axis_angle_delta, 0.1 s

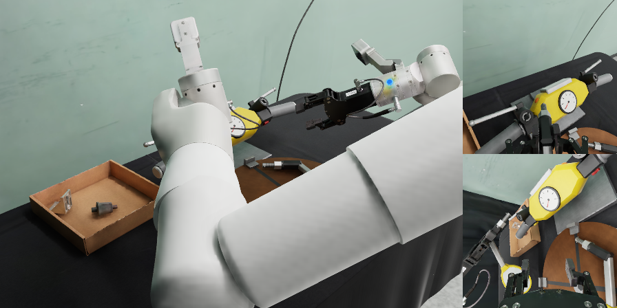R 463 -80 182, 73 53 -43, -7 -57 -82, 49. L 574 103 208, 70 -54 -47, -51 -83 21, 18. Camera -103 646 613, 64 -58 -50, -67 -74 0

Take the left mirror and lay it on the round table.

right position: -2.1 2.5 1.3; rotation: -0.73 -0.38 0.56 6.9; gripper: 4.8
left position: -0.1 -0.2 -0.1; rotation: -0.79 0.49 0.36 20.5; gripper: 0.0
